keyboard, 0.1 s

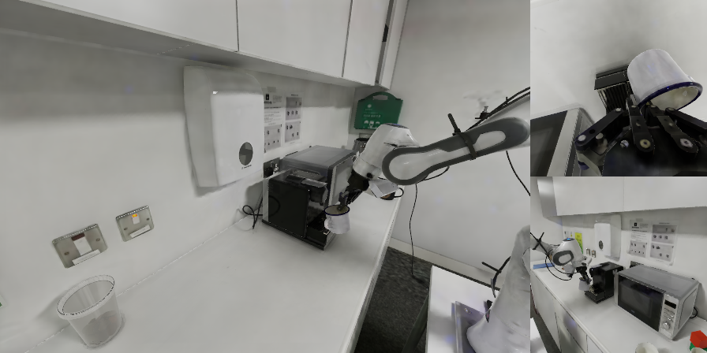R 295 389 669, -29 94 18, -77 -13 -62, 10. Camera 546, 0 36 93, 100 0 0

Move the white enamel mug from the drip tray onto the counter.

> a1 f4 s16 i1 j2 x10
